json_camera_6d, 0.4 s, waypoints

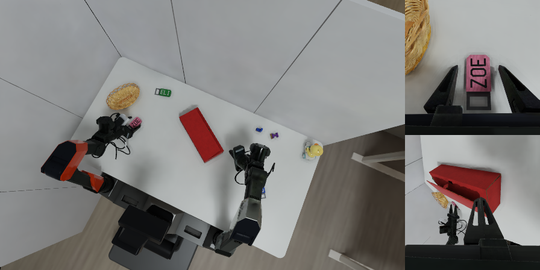R 130 78 996, -41 -33 85, 20 88 43, 0. L -349 -66 1119, 52 -43 74, 73 67 -12, 61. Camera 1103, 0 -20 -98
{"right": {"position": [0.130, 0.078, 0.996], "rotation": [0.892, -0.346, 0.291, 0.201, 0.880, 0.430], "gripper": 0.000}, "left": {"position": [-0.349, -0.066, 1.119], "rotation": [0.439, -0.604, -0.666, 0.734, 0.668, -0.122], "gripper": 0.061}}

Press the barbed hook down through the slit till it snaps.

{"right": {"position": [0.130, 0.078, 0.996], "rotation": [0.892, -0.345, 0.291, 0.201, 0.880, 0.430], "gripper": 0.000}, "left": {"position": [-0.349, -0.064, 1.126], "rotation": [0.441, -0.611, -0.657, 0.736, 0.665, -0.124], "gripper": 0.062}}
